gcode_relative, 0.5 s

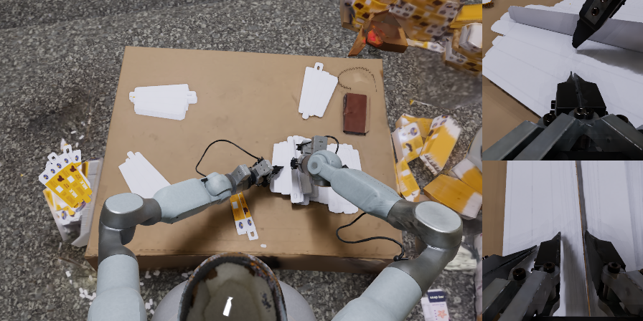R 570 -201 49, 36 16 -92, -2 -98 -18, 21. L 557 -156 35, 44 -77 -47, -87 -49 0, 0. Camera 70 0 1389, 35 0 -94, 3 -100 1

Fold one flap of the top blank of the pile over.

T1 G91 G1 X-1.2 Y3.0 Z2.5 A0.1 B0.1 C0.2 S20.0
T2 G91 G1 X14.6 Y12.6 Z5.9
